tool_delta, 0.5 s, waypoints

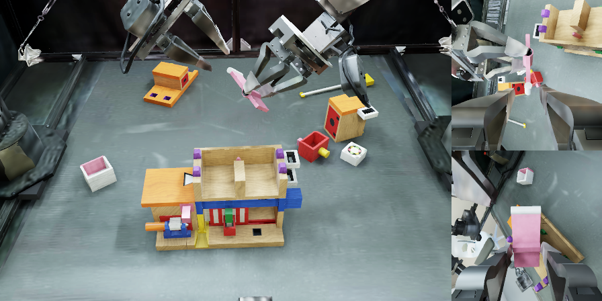R 38 362 508, -70 68 -21, 51 68 53, 35. L -25 319 539, 71 68 -20, -70 68 -19, 26. Camera 586, -2 70 72, 100 3 0

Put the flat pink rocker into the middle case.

R500500500500500500465 L498509514497500499500
